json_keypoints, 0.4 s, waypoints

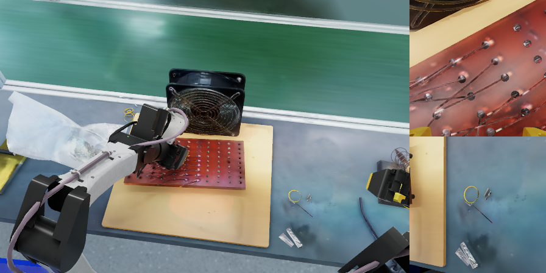R 279 -385 226, 47 46 -76, 0 -86 -52, 94. L 395 114 100, 53 -22 -82, -41 -91 -1, 47. Camera -116 -44 968, 54 7 -84, 13 -99 0
{"right": {"points": [223.2, -439.7, 316.8, 279.2, -336.0, 255.5, 279.2, -433.5, 196.5]}, "left": {"points": [332.1, 141.0, 198.1, 381.7, 83.7, 99.2, 409.0, 145.2, 100.2]}}

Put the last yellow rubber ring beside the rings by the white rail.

{"right": {"points": [223.2, -439.6, 316.8, 279.2, -336.0, 255.4, 279.3, -433.5, 196.5]}, "left": {"points": [302.8, -10.4, 208.9, 341.6, -74.7, 109.4, 378.2, -17.8, 109.9]}}
